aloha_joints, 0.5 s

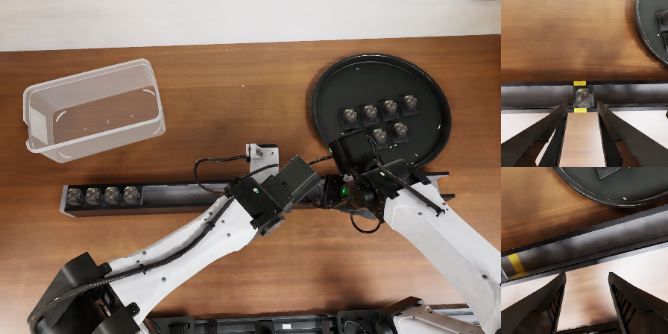R joints 19 81 52 -50 6 35, 258 -177 94, 21 -4 -98, -27 -96 -2, 61. L joints -53 97 68 -41 -22 -47, 282 -3 113, 48 -1 -88, -1 -100 0, 39. Camera 66 24 792, 36 -1 -93, -4 -100 -1
[-0.920, 1.701, 1.184, -0.723, -0.385, -0.823, 0.41, 0.335, 1.420, 0.908, -0.878, 0.112, 0.605, 0.66]

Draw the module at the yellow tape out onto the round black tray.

[-0.559, 1.416, 0.994, -0.891, -0.221, -0.707, 0.41, 0.610, 1.501, 1.057, -0.830, 0.238, 0.742, 0.67]
